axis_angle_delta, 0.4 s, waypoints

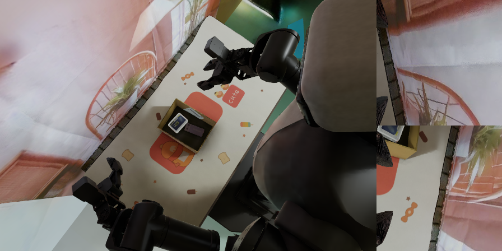R 371 -158 201, 56 12 -82, 21 -98 0, 63. L 477 345 234, 78 -21 -59, -26 -97 0, 92. Camera 187 202 1031, 13 -19 -97, -82 -57 0

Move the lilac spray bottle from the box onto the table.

right position: -2.6 4.7 -0.8; rotation: -0.15 0.98 -0.15 4.2; gripper: 6.2
